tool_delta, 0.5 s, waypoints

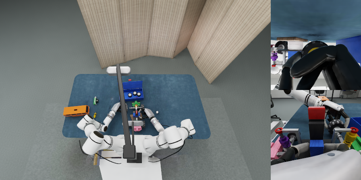R 24 1206 386, -93 35 -3, -3 1 100, 29, tips -1 94 125, -16 120 152, -14 79 81, -30 80 71, -46 83 61. L -115 1240 464, 94 34 3, -4 1 100, 66, tips 3 78 137, 18 139 150, 18 80 81, 34 81 71, 54 79 71. Camera 1288, -1 88 48, 100 1 0

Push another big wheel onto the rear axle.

R497499501500500501471t500500500i500499500l500500500 L501501508500498500454t500500500i500500500r500500500l500500500
